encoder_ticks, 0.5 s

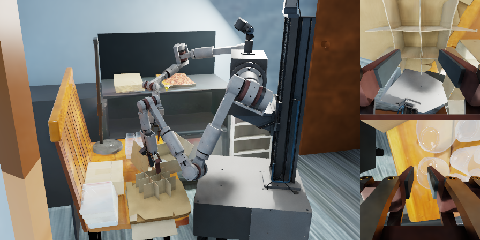R joints -9 80 -10 -73 83 76 -40, 499 -129 71, 2 0 -100, 97 26 2, 23. L joints -113 -79 113 -120 -40 137 -84, 402 337 126, -14 -10 -98, 61 -80 -1, 62. Camera 80 1769 897, 13 -93 -34, -99 -14 0
1940,2958,1937,1220,2994,2910,1589,23,767,1145,3332,684,1594,3606,1092,62

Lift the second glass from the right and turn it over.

1966,2951,1949,1205,3015,2934,1595,24,769,1147,3334,684,1595,3604,1096,62
